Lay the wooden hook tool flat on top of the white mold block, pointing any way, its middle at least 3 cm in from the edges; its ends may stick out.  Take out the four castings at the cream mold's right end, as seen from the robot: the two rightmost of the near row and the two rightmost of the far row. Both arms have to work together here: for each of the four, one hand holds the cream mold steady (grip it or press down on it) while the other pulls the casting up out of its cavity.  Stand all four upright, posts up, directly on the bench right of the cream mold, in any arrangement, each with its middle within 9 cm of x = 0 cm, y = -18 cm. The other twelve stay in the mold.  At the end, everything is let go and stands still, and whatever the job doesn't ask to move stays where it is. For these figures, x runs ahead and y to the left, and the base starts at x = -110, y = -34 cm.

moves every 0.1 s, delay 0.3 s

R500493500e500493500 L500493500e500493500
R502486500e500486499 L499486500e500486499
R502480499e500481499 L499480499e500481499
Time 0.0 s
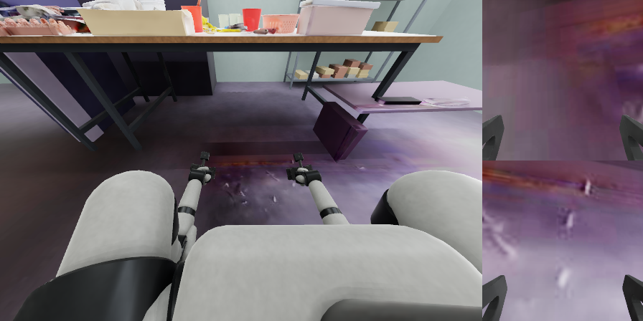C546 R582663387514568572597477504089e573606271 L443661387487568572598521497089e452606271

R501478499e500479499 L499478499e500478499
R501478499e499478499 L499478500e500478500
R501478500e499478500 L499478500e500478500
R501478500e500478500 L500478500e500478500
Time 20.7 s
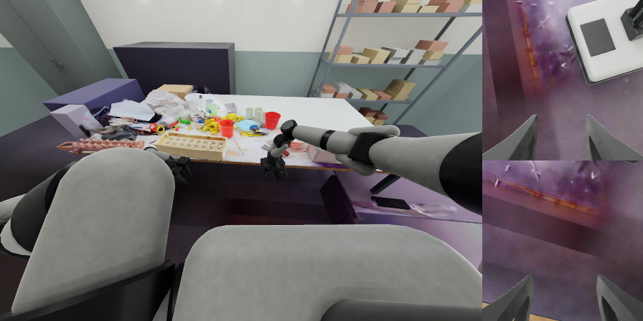C546 R536643362502600490403500477049e573554310 L436636348555581482471498404037e413564274

B519504504
B520504504
B520504504
B520504504
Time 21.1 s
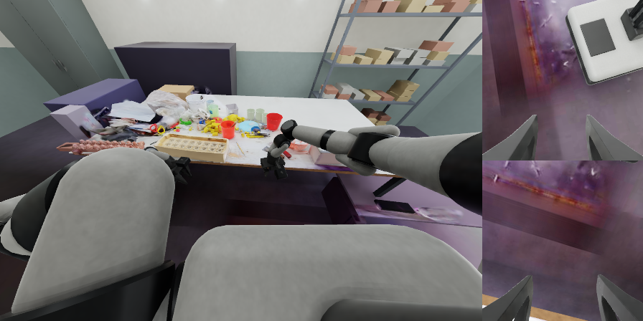C546 R536643362502600490403500477049e573554310 L436636348555581482471498404037e413564275

B519504504
B519504503
B519504503
B519504504
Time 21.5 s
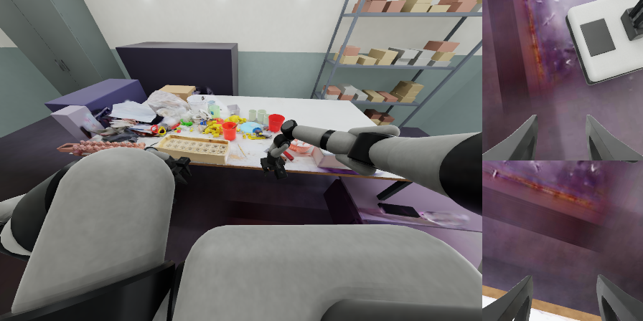C546 R536643362502600490403500477049e573554310 L436636348555581482471498404037e413564274

B520504504
B520504504
B520504504
B519504504
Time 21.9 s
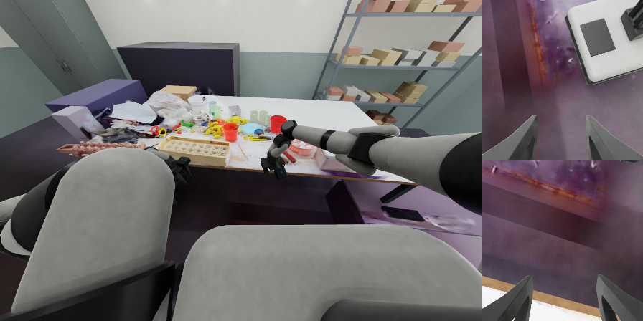C546 R536643362502600490403500477049e573554310 L436636348555581482471498404037e413564275

B519504504
B519504503
B519504503
B520504504
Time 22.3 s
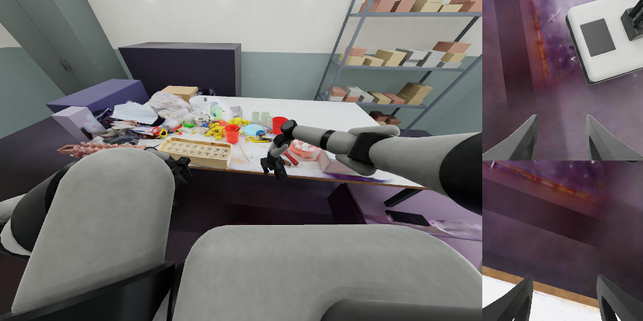C546 R536643362502600490403500477049e573554310 L436636348555581482471498404037e413564275

B520504504
B520504504
B519504504
B519504504
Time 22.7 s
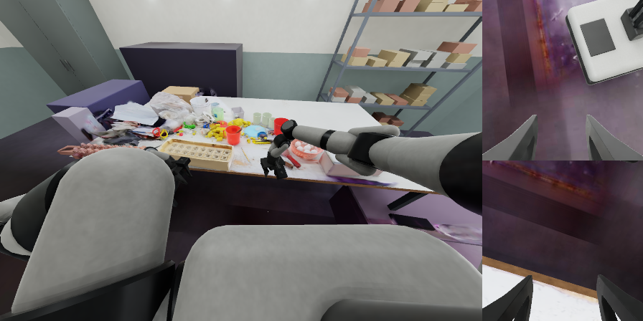C546 R536643362502600490403500477049e573554310 L436636348555581482471498404037e413564275

B519504504
B519504504
B520504503
B520504503
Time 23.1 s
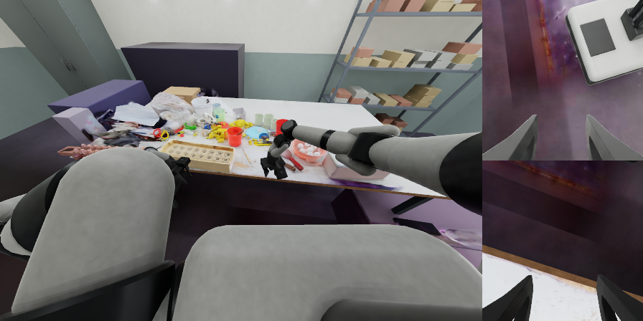C546 R536643362502600490403500477049e573554310 L436636348555581482471498404037e413564275

B520504504
B520504504
B519504504
B519504504
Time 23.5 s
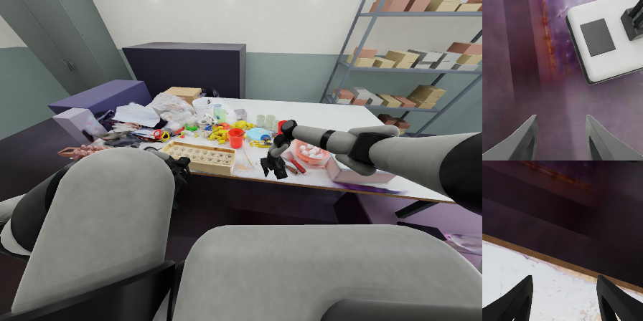C546 R536643362502600490403500477049e573554310 L436636348555581482471498404037e413564274

B519504504
B519504504
B519504504
B520504503
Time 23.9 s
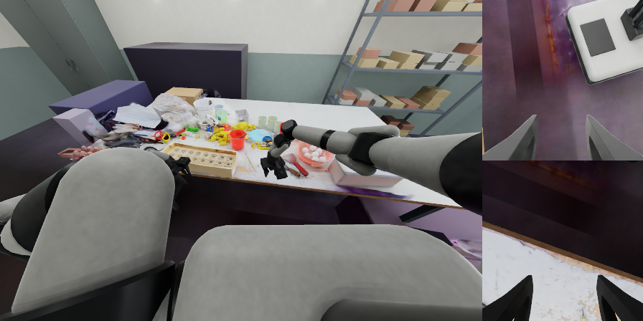C546 R536643362502600490403500477049e573554310 L436636348555581482471498404037e413564275

B520504503
B520504504
B520504504
B519504504
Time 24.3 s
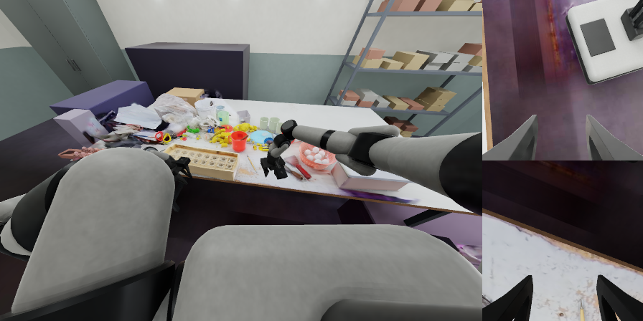C546 R536643362502600490403500477049e573554310 L436636348555581482471498404037e413564274

B519504504
B519504504
B519504503
B520504503
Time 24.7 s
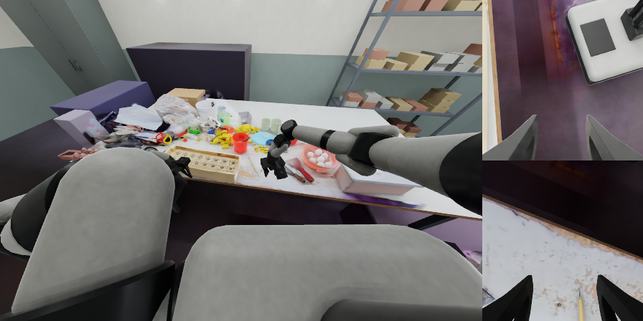C546 R536643362502600490403500477049e573554310 L436636348555581482471498404037e413564275

B520504504
B520504504
B520504504
B519504504
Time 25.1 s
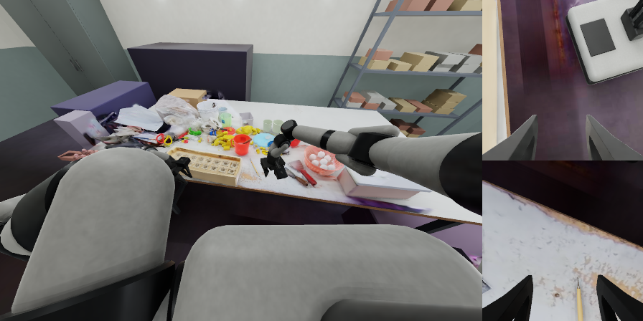C546 R536643362502600490403500477049e573554310 L436636348555581482471498404037e413564274

B519504504
B519504504
B519504503
B519504503
